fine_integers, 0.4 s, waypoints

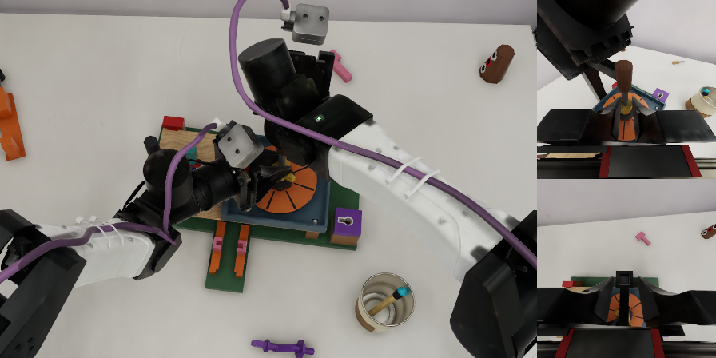R 472 -46 187, 86 -11 -50, -13 -99 0, 49. L 375 -30 137, 50 -87 -2, -87 -50 2, 22. Camera -12 22 863, 44 -4 -90, -1 -100 4
47153,-4559,18654,26672,-1706,15322,4930,37470,-2992,13664,16071,-9158,15534,2179

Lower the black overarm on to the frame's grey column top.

46935,-4561,18827,26730,-1628,15333,5094,37442,-2848,14112,15942,-9154,15748,2128
